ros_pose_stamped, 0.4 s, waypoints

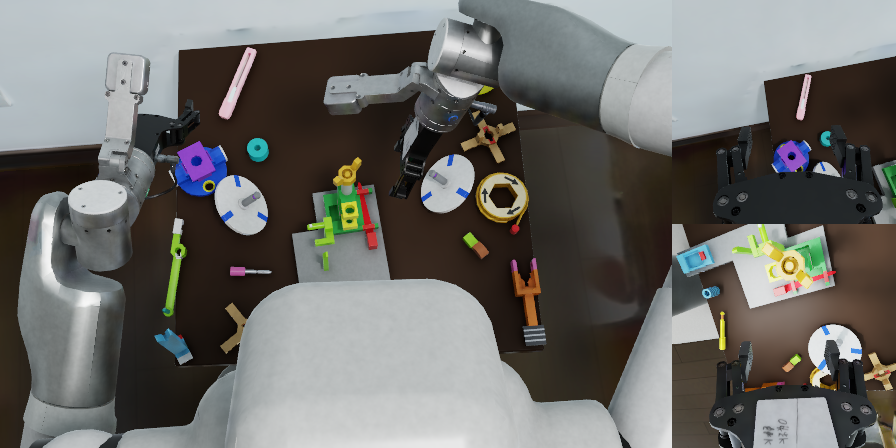R 398 -76 237, -15 25 -96, 97 -16 -19, 65. L 463 238 305, 80 -8 -59, -12 -99 -2, 70. Camera 10 23 1291, 28 -1 -96, -3 -100 0
right_pose: {position: {x: 0.3978, y: -0.0756, z: 0.2370}, orientation: {x: -0.761, y: -0.632, z: -0.022, w: 0.145}}
right_gripper: {position: 0.0650}
left_pose: {position: {x: 0.4628, y: 0.2381, z: 0.3046}, orientation: {x: 0.889, y: -0.059, z: 0.454, w: 0.018}}
left_gripper: {position: 0.0698}

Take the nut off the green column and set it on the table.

right_pose: {position: {x: 0.4028, y: -0.0125, z: 0.2405}, orientation: {x: -0.878, y: -0.479, z: -0.002, w: 0.018}}
right_gripper: {position: 0.0657}
